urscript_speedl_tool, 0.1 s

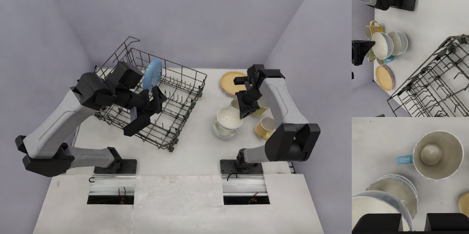R 307 691 386, -9 99 10, 99 8 13, 3. L -70 525 354, 64 76 10, -75 65 -16, 74. Camera 855, 0 87 49, 100 0 0

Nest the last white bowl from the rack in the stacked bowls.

speedl(in_tool([-0.014, 0.002, 0.022, 0.01, -0.05, 0.00]), a=5) # right
rq_move(255) # right
speedl(in_tool([0.000, 0.000, 0.000, 0.00, 0.00, 0.00]), a=5) # left
rq_move(0) # left
